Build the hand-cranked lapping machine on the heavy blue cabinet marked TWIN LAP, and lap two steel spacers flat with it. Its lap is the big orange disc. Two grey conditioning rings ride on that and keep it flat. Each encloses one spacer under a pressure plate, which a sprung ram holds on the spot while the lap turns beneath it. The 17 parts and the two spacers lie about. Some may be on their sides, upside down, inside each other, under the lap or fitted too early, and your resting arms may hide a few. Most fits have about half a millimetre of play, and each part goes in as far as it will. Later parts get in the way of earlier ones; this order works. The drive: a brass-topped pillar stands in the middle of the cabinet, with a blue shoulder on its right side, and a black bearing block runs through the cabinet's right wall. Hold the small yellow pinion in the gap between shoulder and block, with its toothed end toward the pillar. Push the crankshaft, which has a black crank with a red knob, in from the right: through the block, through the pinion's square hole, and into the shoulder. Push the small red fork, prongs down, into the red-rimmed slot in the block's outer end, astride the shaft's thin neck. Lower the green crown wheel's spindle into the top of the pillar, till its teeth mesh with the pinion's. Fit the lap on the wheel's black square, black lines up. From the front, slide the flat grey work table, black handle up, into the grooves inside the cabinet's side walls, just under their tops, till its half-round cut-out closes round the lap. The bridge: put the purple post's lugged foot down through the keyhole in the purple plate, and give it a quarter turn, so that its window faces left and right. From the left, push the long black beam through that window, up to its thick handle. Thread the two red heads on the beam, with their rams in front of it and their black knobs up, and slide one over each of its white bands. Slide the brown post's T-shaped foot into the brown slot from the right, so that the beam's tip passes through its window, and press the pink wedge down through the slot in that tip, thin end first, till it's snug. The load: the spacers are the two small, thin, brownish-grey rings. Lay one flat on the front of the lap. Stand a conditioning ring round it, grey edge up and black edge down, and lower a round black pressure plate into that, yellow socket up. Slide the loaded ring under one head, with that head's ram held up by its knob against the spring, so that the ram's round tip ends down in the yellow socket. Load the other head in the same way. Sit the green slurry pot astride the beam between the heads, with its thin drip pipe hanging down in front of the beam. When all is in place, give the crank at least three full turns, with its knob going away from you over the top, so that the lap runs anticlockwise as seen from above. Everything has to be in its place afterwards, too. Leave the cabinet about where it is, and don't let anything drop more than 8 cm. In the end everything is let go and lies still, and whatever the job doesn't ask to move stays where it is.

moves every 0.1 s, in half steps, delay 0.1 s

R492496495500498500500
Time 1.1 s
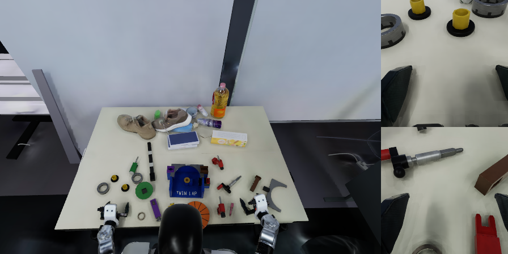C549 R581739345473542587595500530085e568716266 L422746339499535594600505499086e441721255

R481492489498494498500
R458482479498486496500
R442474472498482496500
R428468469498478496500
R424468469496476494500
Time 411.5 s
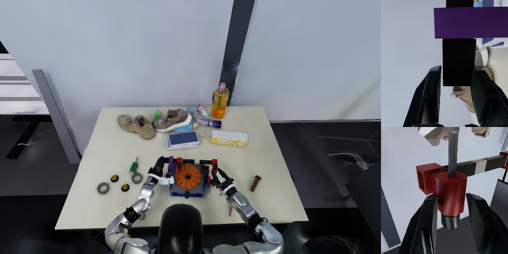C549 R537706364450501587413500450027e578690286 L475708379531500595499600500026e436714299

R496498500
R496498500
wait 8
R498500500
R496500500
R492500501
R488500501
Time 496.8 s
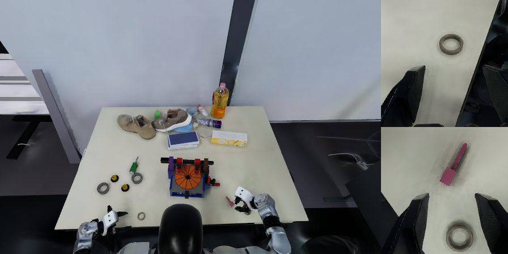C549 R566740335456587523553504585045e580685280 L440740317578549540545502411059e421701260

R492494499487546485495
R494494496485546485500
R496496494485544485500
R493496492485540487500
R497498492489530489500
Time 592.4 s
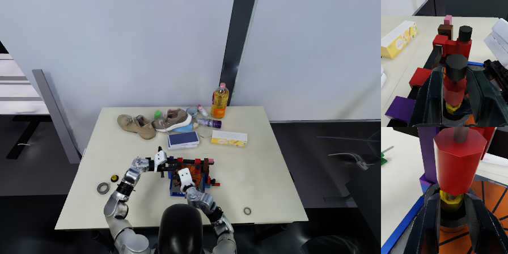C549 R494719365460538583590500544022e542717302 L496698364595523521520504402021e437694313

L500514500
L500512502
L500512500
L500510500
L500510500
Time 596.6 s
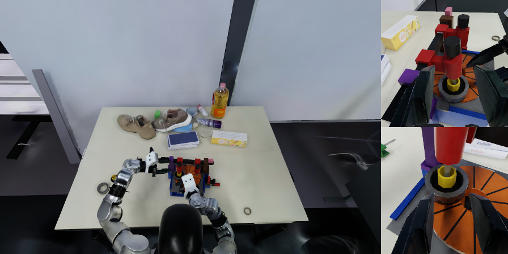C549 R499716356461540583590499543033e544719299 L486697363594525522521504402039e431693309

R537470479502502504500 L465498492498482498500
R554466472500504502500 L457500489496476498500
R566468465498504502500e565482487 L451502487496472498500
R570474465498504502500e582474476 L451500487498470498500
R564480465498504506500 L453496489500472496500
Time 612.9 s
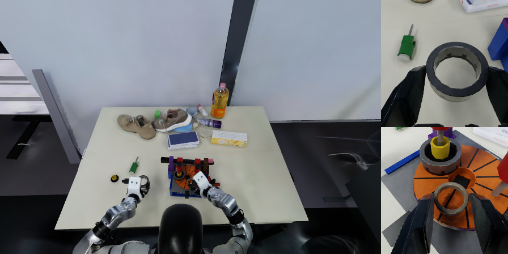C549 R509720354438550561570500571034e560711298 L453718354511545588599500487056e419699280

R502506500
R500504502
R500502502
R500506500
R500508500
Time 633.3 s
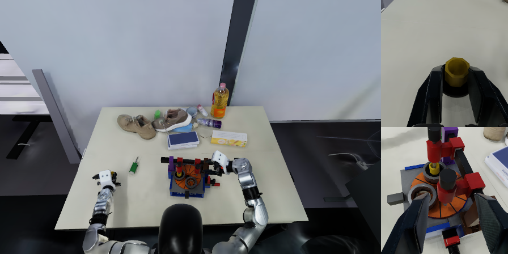C549 R523697362417549526528497596044e567684305 L408734372480538590598501521022e423704287

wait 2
L510496495502502500490
L520490495
L549478490506510500490
L569468487508514497490
L557474490506512498490
L560468494506512498490
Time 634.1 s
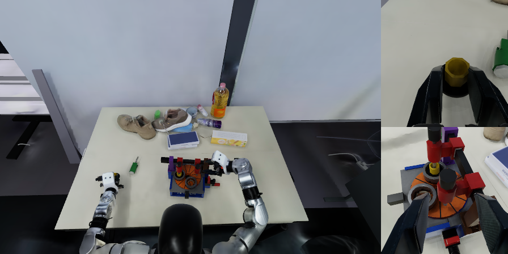C549 R523697362417549526528497596044e567684305 L413733369483537591598501518022e422704283

L565468489506514500490
L577468482506516498490
L581464482508516497490
L581464482508516497490
L579464482508516499490
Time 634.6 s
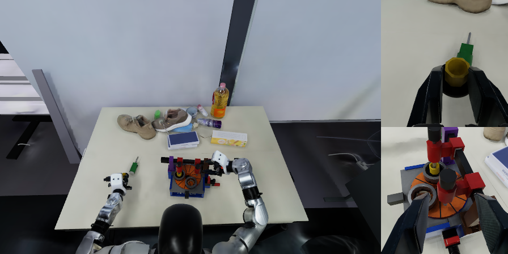C549 R523697362417549526528497596044e567684305 L428726366493533594600499508022e420702279

L581468480508518497490
L581472480506518498490
L577474480506516498490
L579478478506516500490
L583480478506518500490
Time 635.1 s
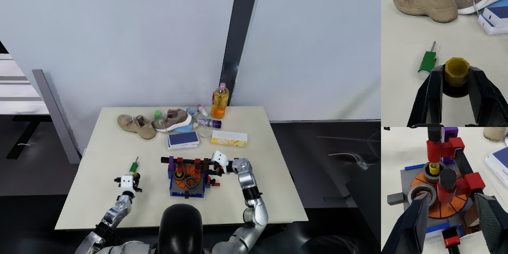C549 R523697362417549526528497596044e567684305 L444719362504529596600498496022e420702278

L579482480506518498490
L579484480506518498490
L581486478506518500490
L577488478506518500490
L577488478506518500490
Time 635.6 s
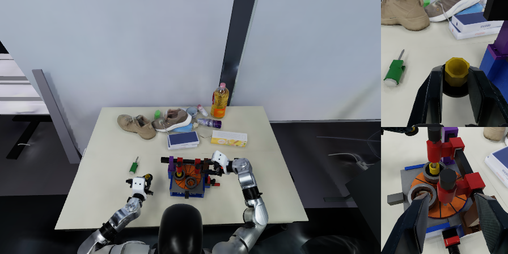C549 R523697362417549526528497596044e567684305 L460715359517524596599497483022e421704281

L581488476506518500490
L577488478506516500490
L577492478506518500490
L581494480506520500490
L565496483504516502490
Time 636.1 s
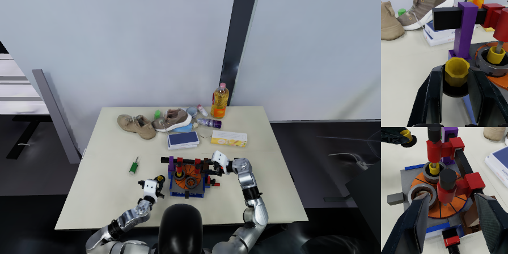C549 R523697362417549526528497596044e567684305 L476711355528519594596497472022e425708287

L567498485504516502490
L571498487506516502490
L581498488508520499490
L578502490506520500490
L570506495504516502490
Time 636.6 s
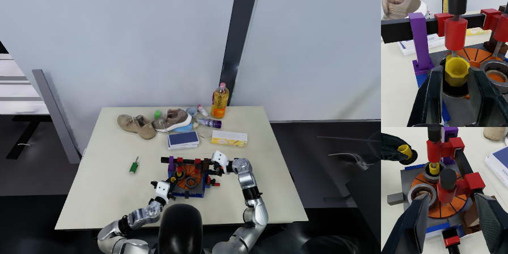C549 R523697362417549526528497596044e567684305 L491710353540515590592498460022e431712294

L564504497506514502490
L544504497504510502490
L536504501502506502490
L536504501502506500490
L532502500
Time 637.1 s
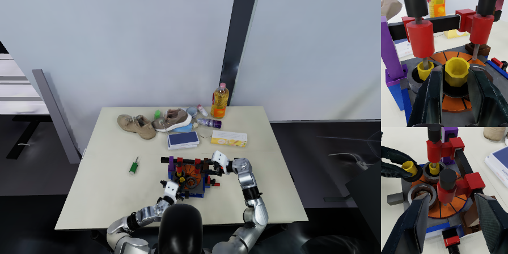C549 R523697362417549526528497596044e567684305 L501711354546513588588499453022e437715299

L526504502
L528498502
L528500502504504500490
L522498500
L520498501
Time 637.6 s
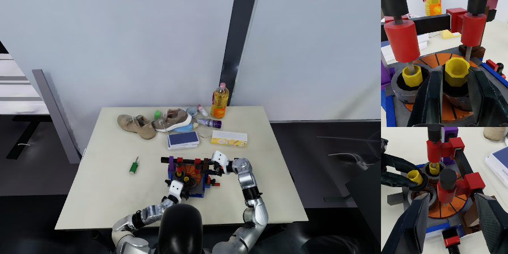C549 R523697362417549526528497596044e567684305 L505712355547514587588500453022e441716301

L524496500504504498490
L526496498504506498490
L524496498504504498490
L522494498
L518494497
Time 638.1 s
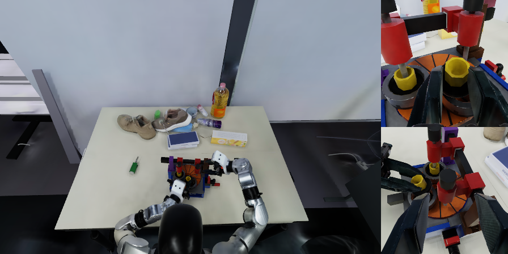C549 R523697362417549526528497596044e567684305 L507713356547513587588500452022e443717302

L514492495
L512492495
L512492495
L512492493
L512490493
L512490493
L514492493
L514492493
L512492493
L512490493
L512490493
L512490493
L516490493506506496490
L520490493508508493490
L520492493507508491490
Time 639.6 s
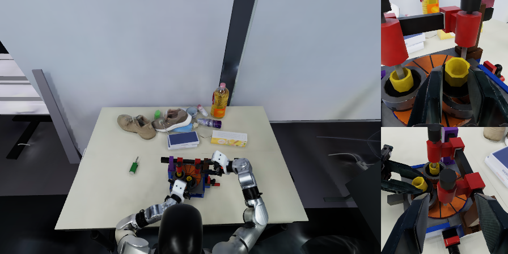C549 R523697362417549526528497596044e567684305 L508712356548512587587500451022e444717303

L518498495505506492490
L514498495504504494490
L510498495
L508498495
L508500493
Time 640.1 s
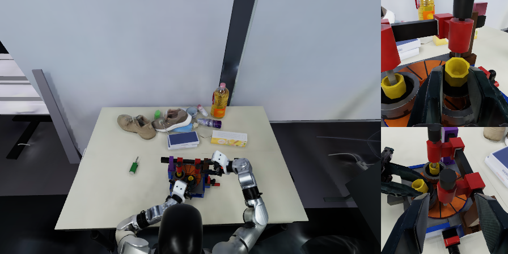C549 R523697362417549526528497596044e567684305 L510712356550507586586498450022e445718302

L508500493
L508500493
L508498495
L508498495
L508498495
L508498495
L508498495
L506500496
L504500498
hold
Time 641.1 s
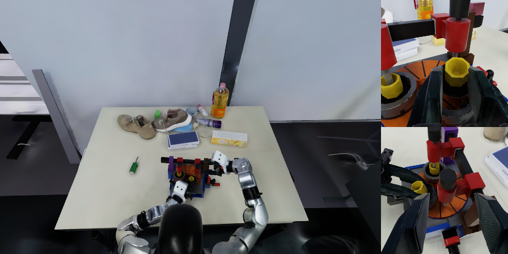C549 R523697362417549526528497596044e567684305 L511712356551507586586497449022e445718302

hold
L498500498498500500490
L496500498494500502490
L496502496492500503490
L496500496492500503490
L498498498
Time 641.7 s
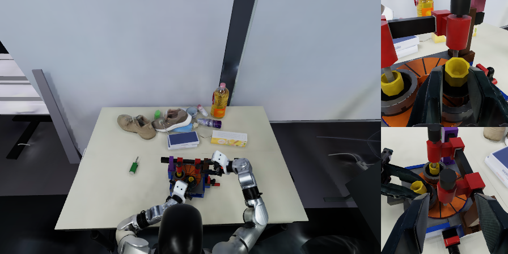C549 R523697362417549526528497596044e567684305 L510713355551510586586497449022e445718302

L498496498
L498496500
L500496500
hold
hold
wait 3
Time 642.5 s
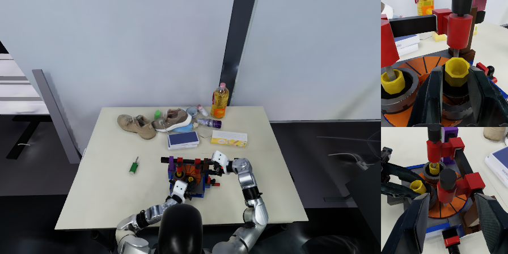C549 R523697362417549526528497596044e567684305 L510712355551511586586497449022e444718302

hold
hold
L500500498
L498504500502500498490
L498508500
L496514500504500498490
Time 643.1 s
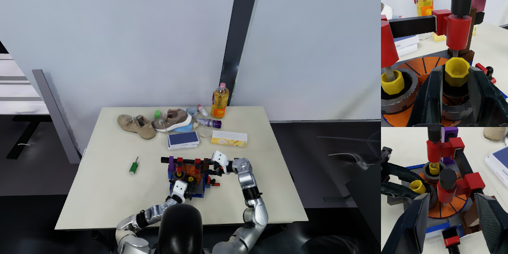C549 R523697362417549526528497596044e567684305 L510712355551511585586496449022e444718302

L496516498
L494512494
L493508492
L493506490
L497504492494500504490
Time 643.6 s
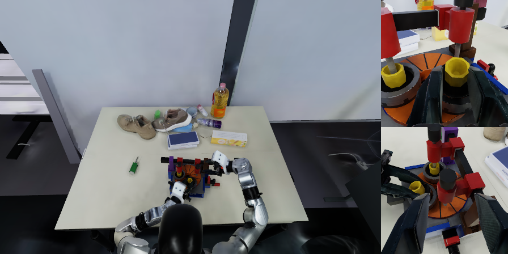C549 R523697362417549526528497596044e567684305 L509714354551509586586496449022e443718300

L500506496489500509490
L502508500483500511490
L500510500481500511490
L500510500479500512490
L502510500479502514490
